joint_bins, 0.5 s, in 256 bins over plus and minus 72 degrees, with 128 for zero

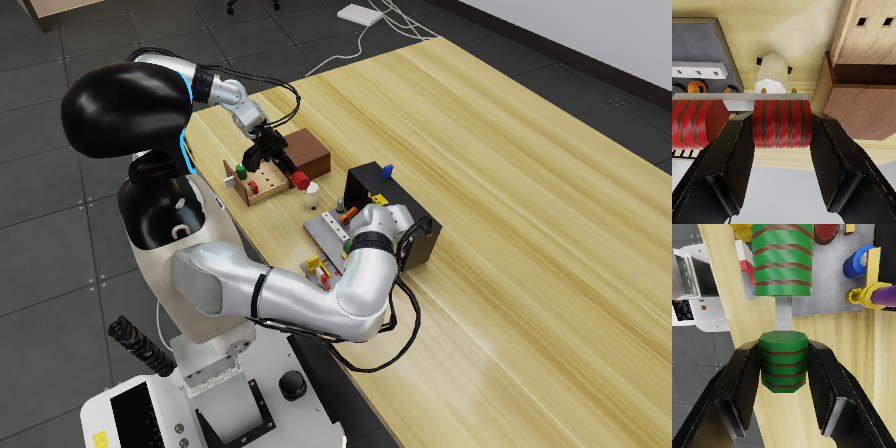R joints -74 -59 71 -9 31 55 66, 268 -113 121, -8 26 -96, 99 -8 -11, 30. L joints -87 94 -102 -19 45 -35 -30, 267 212 121, 40 -8 -91, 0 100 -9, 32. Camera -16 -480 790, 33 56 -76, 86 -51 0

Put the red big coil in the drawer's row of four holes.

128 128 128 128 128 128 128 0 140 139 119 159 167 124 176 0
